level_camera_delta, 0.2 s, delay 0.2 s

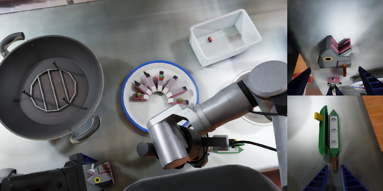R 212 820 75, 62 79 1, 1 0 -100, 25. L -142 791 -9, 48 87 14, -27 -1 96, 87. Camera 838, 0 95 31, 100 0 0

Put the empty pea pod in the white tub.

R504505500500500500475 L500500500500500500501
